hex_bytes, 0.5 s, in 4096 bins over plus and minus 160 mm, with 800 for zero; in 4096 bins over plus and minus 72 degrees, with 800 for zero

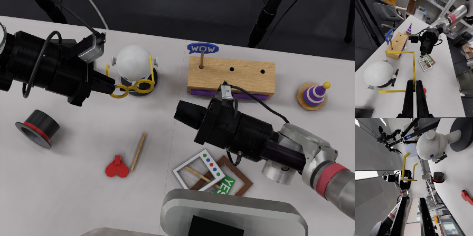R 8 740 198, -93 -6 36, -19 93 -31, 22. L -144 701 244, 80 59 -11, 13 -35 -93, 4. Camera 934, 0 97 24, 100 0 0

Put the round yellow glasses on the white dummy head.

7FE7FD77A800800800BD060C4BD9928DD724A37FFF
